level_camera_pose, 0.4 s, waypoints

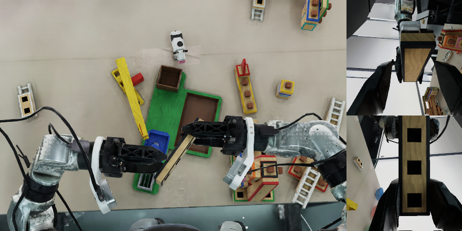R 25 628 172, -100 -2 6, 2 -100 7, 31. L -22 624 116, 99 3 -10, -4 100 -9, 51. Camera 928, 0 95 31, 100 0 0
R506657293400498506502400507031 L495656279599503490496600491051

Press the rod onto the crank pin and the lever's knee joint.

R506657293400498506502400507000 L501657279600503491496600491051
